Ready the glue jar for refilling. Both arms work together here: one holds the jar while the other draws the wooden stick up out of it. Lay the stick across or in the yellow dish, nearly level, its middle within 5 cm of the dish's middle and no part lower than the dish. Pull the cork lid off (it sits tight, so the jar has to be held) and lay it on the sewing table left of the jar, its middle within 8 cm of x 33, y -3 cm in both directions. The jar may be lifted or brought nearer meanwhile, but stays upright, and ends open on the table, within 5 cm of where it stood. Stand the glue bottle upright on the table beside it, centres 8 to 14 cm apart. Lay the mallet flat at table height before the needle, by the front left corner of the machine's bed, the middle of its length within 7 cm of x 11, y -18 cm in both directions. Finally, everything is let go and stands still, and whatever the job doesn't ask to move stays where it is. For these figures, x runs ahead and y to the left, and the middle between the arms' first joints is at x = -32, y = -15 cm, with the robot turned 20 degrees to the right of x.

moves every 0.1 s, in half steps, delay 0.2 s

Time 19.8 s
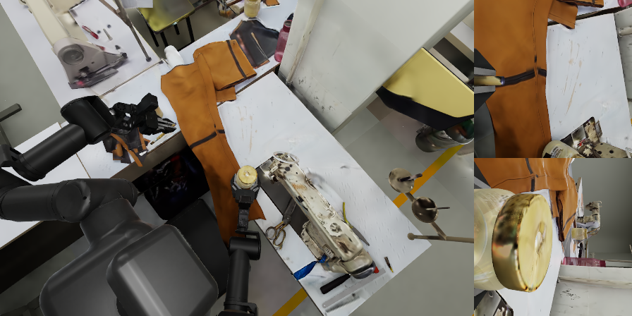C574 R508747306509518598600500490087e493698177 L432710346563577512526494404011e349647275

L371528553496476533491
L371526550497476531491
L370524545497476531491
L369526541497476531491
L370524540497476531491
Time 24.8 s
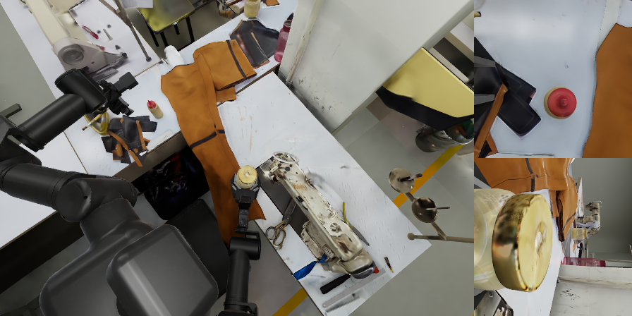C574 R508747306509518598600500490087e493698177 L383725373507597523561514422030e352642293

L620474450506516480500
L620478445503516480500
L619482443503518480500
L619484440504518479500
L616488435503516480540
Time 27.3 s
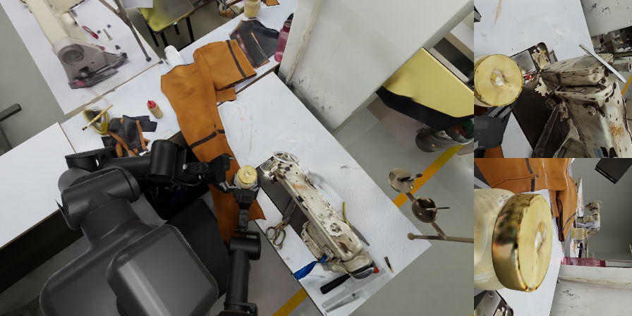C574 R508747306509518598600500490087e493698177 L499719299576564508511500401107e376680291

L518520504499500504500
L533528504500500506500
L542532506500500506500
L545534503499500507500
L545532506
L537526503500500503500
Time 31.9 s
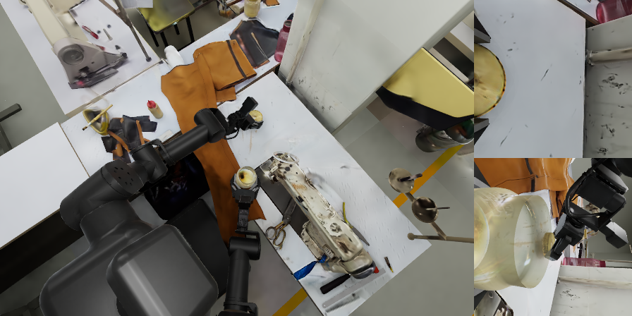C574 R508747306509518598600500490087e493698177 L522751376560564548562500422077e424691302

L501508499500500500531
L501502499500502500526
L501502499500502500510
hold
hold
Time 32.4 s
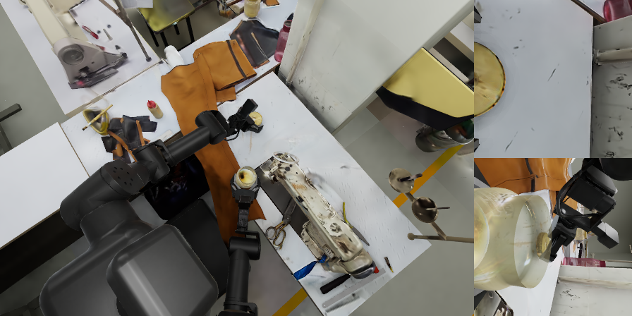C574 R508747306509518598600500490087e493698177 L523755376560564548562500422106e426691302

hold
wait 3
R500500500500500500521 L492488494
R500500500500500500521 L484476487
R500500500500500500518 L466458475
R500502500500500500507e525498500 L455444463500502500500
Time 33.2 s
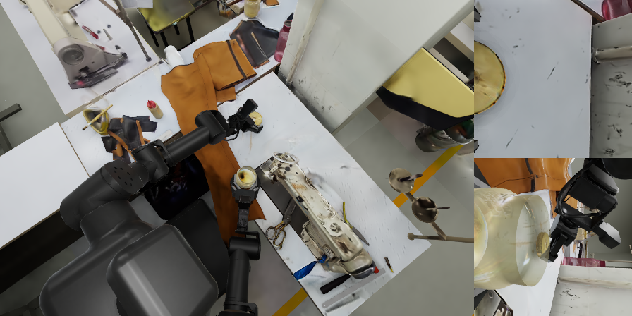C574 R508747306509517598600500490094e494698177 L522753375560564547562500421107e423691301

R500498486e530496484 L438438441503510494500
R494498472 L425436422504516490500
R491492443 L416456400504524490500
R489490421 L418466390506530489500
R496486394497504503460 L425480380504530490500
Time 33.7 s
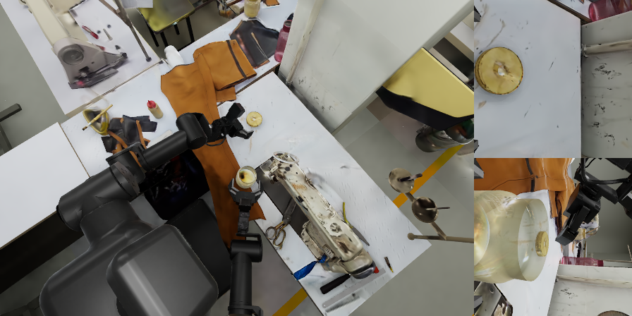C574 R508746302509517598600499490107e497697172 L510738361568560543554499416107e401691295

R503480378496508504460 L432486376504528490500
R518476371493512504465 L443490370504528490500
R530472374492514506485 L449496367504526490500
R539468375490518507500 L460502364503524492500
R541468377489520509500 L469508361501522493500
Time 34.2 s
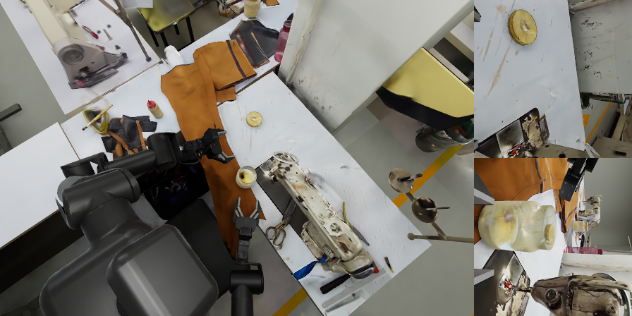C574 R510740274515520597599500484067e499690145 L495731331584548526530499405107e373681284

R539468378489518509500 L477506381500518494500e467474456
R541470377490518507500 L481506400499516496500e477480463
R546472377490518507500e521408422 L487502434499510496500
R549476380487518507500e525402432 L489504455499506496500
R562478384487522507500 L494504477
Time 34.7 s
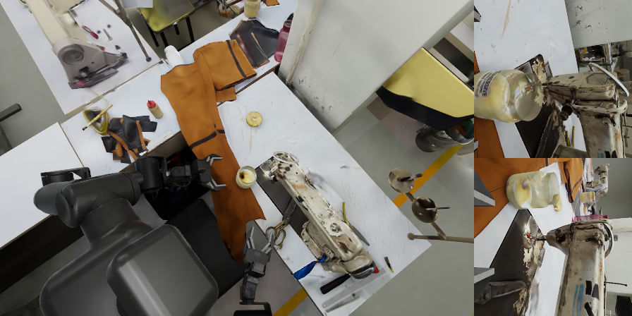C574 R522731243530529591595503468065e505671121 L489731302590542512513501401107e363673275

R569482388487520507500 L496506490
R580488397486520509500
R590494404486520509500
R599498418487518507500
R607506423486518506500e576430528
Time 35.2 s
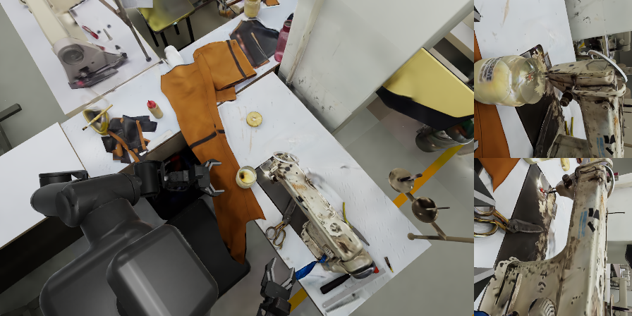C574 R542725216544539581587504451065e518646112 L488731298591540510511500401107e362672273

R617510433487518504500e569444535
R620516442489518506500
R626516447487518504500
R629514453489518503500e535474527
R631512456489518503500e523486520
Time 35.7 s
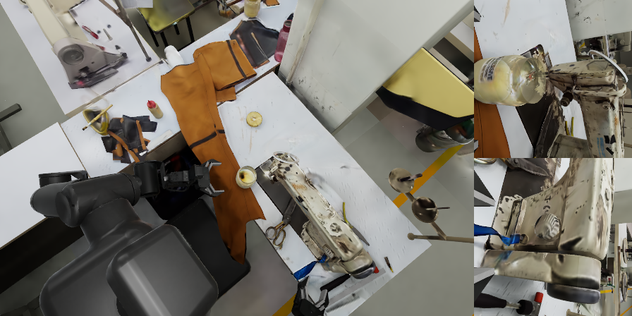C574 R570726199552549570578504438065e535631118 L488731298591540510511500401107e362672273

R626514456489518503500
R609508462490516501500
R595502467494516500500
R566502476497512500500e452548469
R551496483500512500500
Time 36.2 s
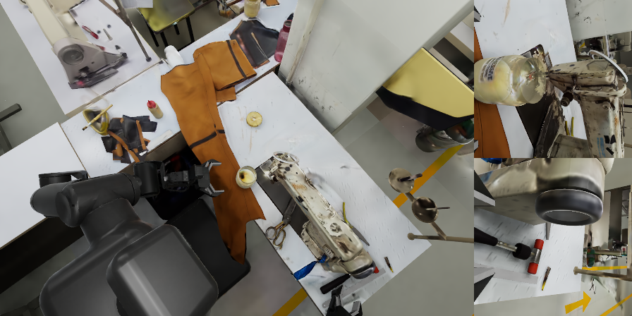C574 R599730190558557558570501429065e536631119 L488731298591540510511500401107e362672273

R528494494500506500500
R510502493
R500506492
R500506492
R500506494
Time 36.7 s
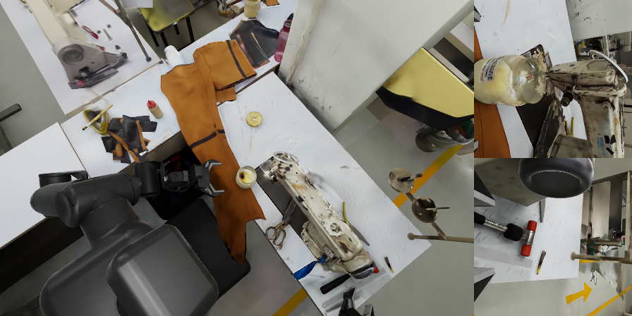C574 R607729188561557556567500426065e531637116 L488731298591540510511500401107e362672273

R501504496
R501504496
R500502497
hold
hold
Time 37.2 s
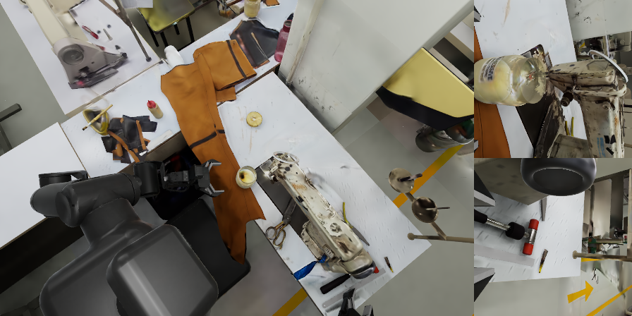C574 R607730188561557555567500425065e531637116 L488731298591540510511500401107e362672273

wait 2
L511506503
L523512503
L545524506
L561532507499500496500
L571532508
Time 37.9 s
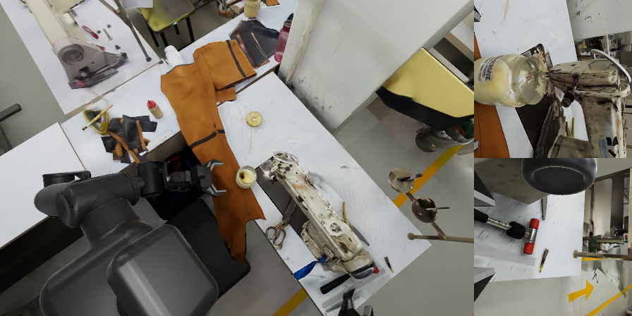C574 R607730187561558554566500425065e531636116 L491733298591541510511500401107e365675273

L574530508
L571524508
L569522507
L551518506
L535510504
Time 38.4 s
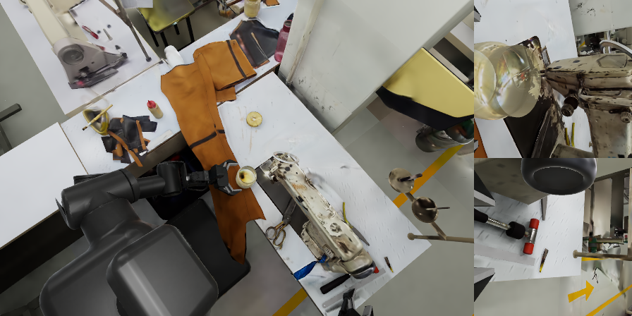C574 R607730187561558554566500425065e531636116 L505741300591539510512499401107e378686274

L518506501500500500460
L508500500500500500460
L503500500500502500460
L503500500500502500460
L501500501500500500460
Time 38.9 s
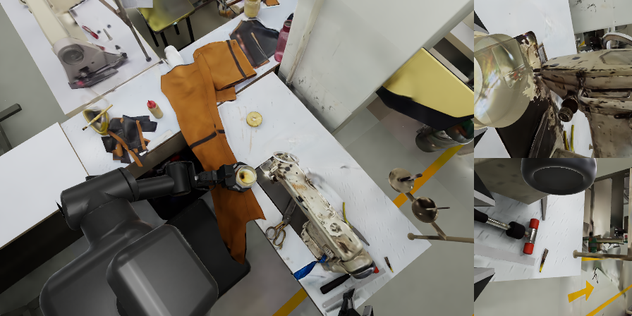C574 R607730188561558554566500425065e531636116 L513744301591539510512499401086e385691275

L500500500500500500460
hold
L499488504
L497474506
L501460524501498499490
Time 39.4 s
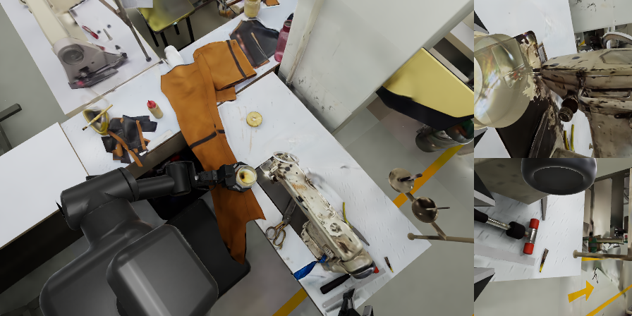C574 R607730187561558554566500425065e531636116 L513743301591539510511499401086e385691275

L506450540
L524464564503492497490
L540478579503490494490
L560490593503486494490
L572492603501484496490
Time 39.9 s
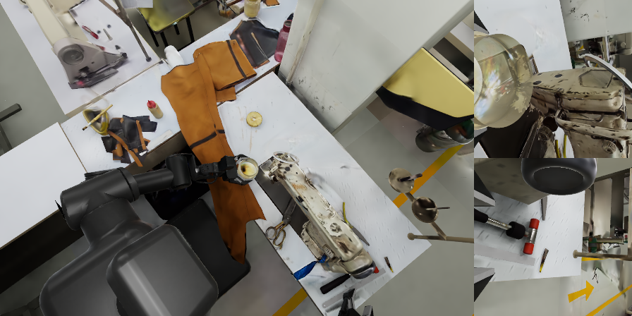C574 R607730187561558554566500425065e531636116 L515737309591539513514499401086e387691279

L588488599503484494490
L595488592503484494490
L588492568503488494490
L579494551501490496490
L555514532500492497490
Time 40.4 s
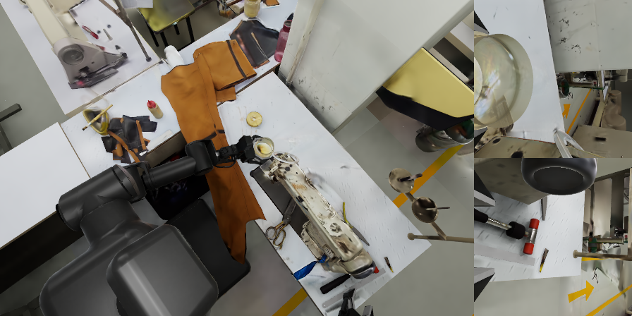C574 R607730187561558554566500425065e531636116 L534737332589537525527500404086e407696285

L540530520501496496490e548496520
L518538510e527494521
L507530504
L503510503
hold
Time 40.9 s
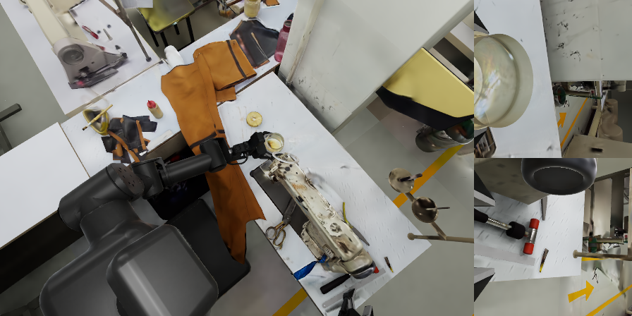C574 R607730187561558554566500425065e531636116 L544743338589535529531500405086e421697288

hold
hold
hold
R507510507 L501500499500500500522
R513518516 L501500499500500500522
R524528532 L501500499500500500520
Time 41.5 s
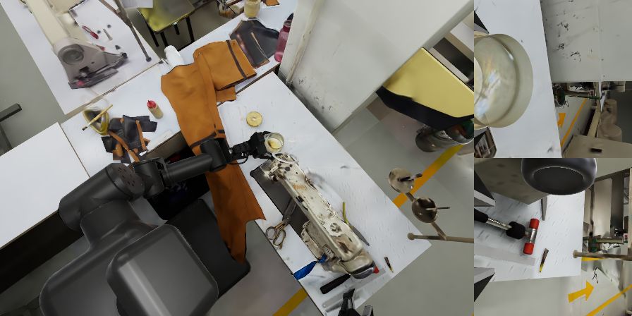C574 R607730188561558554567500425065e530638116 L544744339589534530532500405086e421696289

R535536547 L500500500500500500508
R543544557 L489494497e479494516
R547546561 L476490493e465494516
R545544554 L450482482
R544540547 L432476475
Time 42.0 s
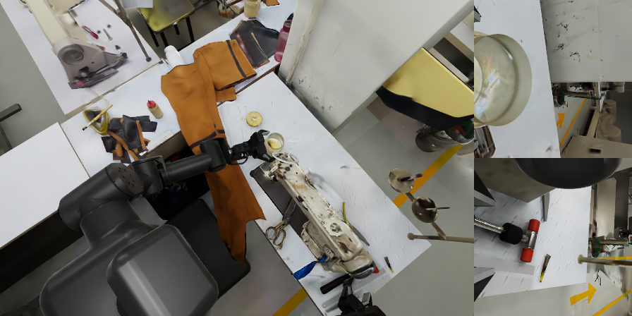C574 R612739195560558554567500426065e526656120 L544743339589534530532499405107e420696290

R541538538 L405468479499498501500
R535536535 L385462482500496500500
R527528527 L373466500501490501500
R520522520 L370474517500486503500
R510512510500500500460 L371480536499482501500
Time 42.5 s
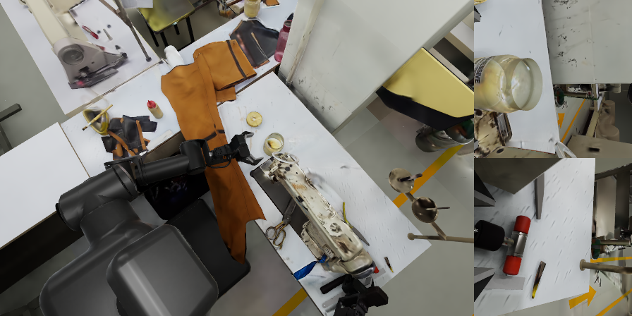C574 R623751206561558554567500425065e528672136 L523734334589534531533500406107e396692288

R503504506500500500460 L371484544499480501500
R501500501500498500460 L370486545500480503500
R499502501500498500464 L370484545500480503500
R499502501500500500464 L370488543500480503500
R499502501499500499464 L369490541501478501500e443454449
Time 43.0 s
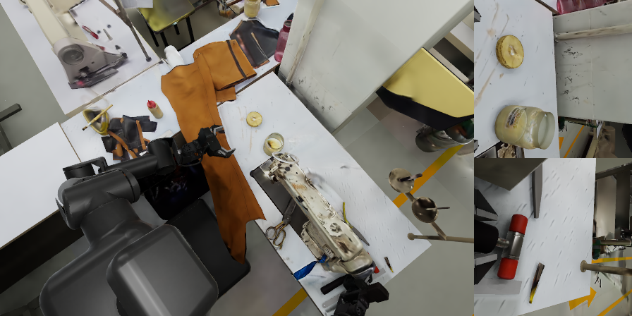C574 R625753208561557555567500425036e529674140 L491729343582535545548499412107e374681282

R503488494 L369496538500478503500e452458441
R508476489 L367498537500476503500
R520454477 L366500536500474503479
R527436473501500499467 L366506533499474501479
R525442477503500497468e500478475 L364510531499474501483
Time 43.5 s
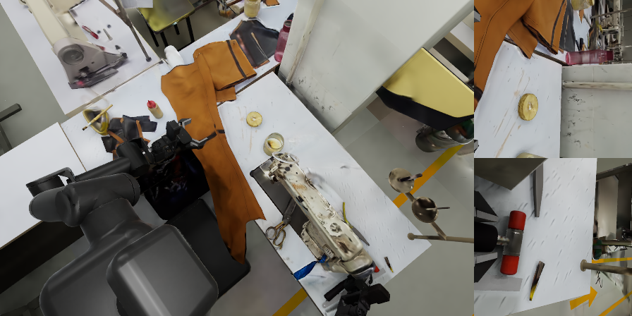C574 R625751206560558554567500426033e530672138 L459727353572535560564500423105e361671270

R518458484501500499468e497488483 L363512530500474503495
R508478492 L364516526500474503500
R507486499 L366518524500472503500
R504490501 L369520521499472501500
R504492501 L371522519499472501500
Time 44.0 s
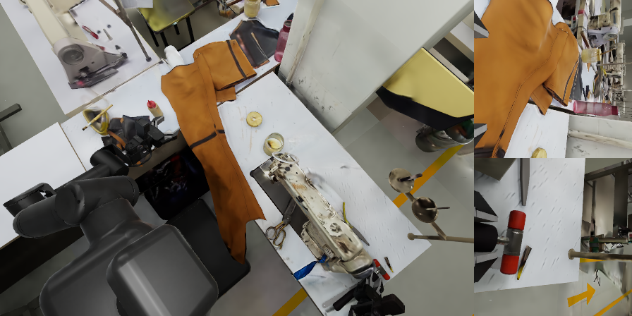C574 R628742202560558554567500426033e530668133 L429729359558536573578499438086e357665259

R506492500 L391522516500476503500
R506492500 L412518511500482503500e494492500
R506492500 L441510509500488500500e492490508
R504494501 L460510503499492501500
R501496501 L483506500
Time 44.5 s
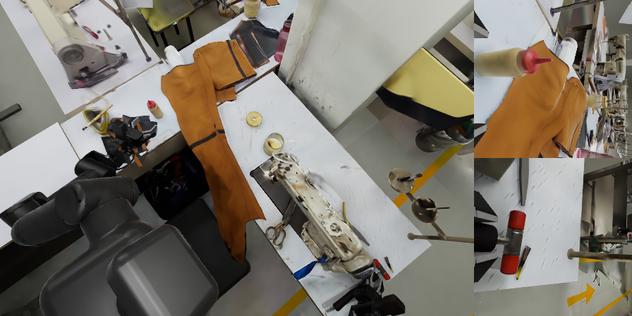C574 R629742202560558555567501426033e530668133 L399734364540537584591500458086e357664253

L493500501
hold
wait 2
R489498492 L499504510500500500495
R476496482 L503508520500500500495
R452496463 L513512541
